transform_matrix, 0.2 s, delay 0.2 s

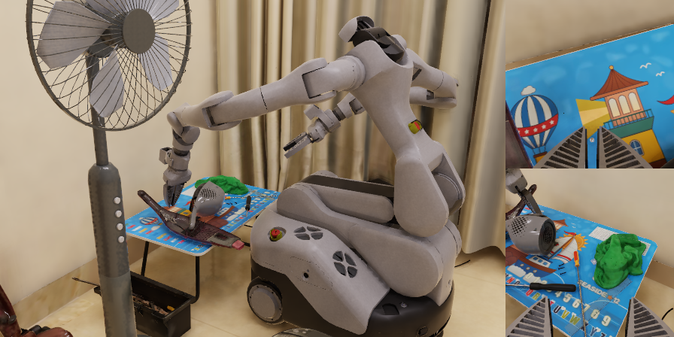R 418 -230 197, 63 47 -61, 60 -80 0, 80. L 664 199 56, 34 -6 -94, -16 -99 0, 11. Camera -689 1515 875, 56 -76 -34, -81 -59 0
right matrix: 0.493 0.597 0.633 0.418 0.366 -0.802 0.471 -0.230 0.789 -0.001 -0.614 0.197; gripper: 0.080
left matrix: 0.927 -0.165 0.337 0.664 -0.154 -0.986 -0.059 0.199 0.343 0.003 -0.939 0.056; gripper: 0.011

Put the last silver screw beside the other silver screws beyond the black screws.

right matrix: 0.494 0.597 0.632 0.418 0.366 -0.802 0.472 -0.230 0.789 -0.002 -0.614 0.197
left matrix: 0.927 -0.165 0.337 0.663 -0.155 -0.986 -0.056 0.199 0.342 0.000 -0.940 0.037; gripper: 0.012
